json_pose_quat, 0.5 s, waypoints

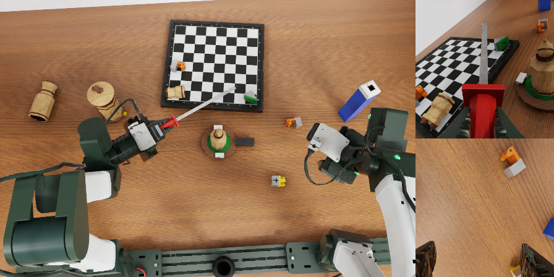R 229 -255 121, 41 18 -89, 81 -53 26, 63. L 322 121 107, 53 -81 -24, -84 -45 -31, 20. Camera 8 26 895, 33 0 -94, -5 -100 -1
{"right": {"position": [0.229, -0.255, 0.121], "rotation": [0.023, 0.845, 0.483, 0.230], "gripper": 0.063}, "left": {"position": [0.322, 0.121, 0.107], "rotation": [0.202, 0.622, -0.483, 0.582], "gripper": 0.020}}

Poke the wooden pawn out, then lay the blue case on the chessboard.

{"right": {"position": [0.261, -0.322, 0.147], "rotation": [-0.074, 0.806, 0.324, 0.490], "gripper": 0.064}, "left": {"rotation": [0.201, 0.621, -0.483, 0.583], "gripper": 0.000}}
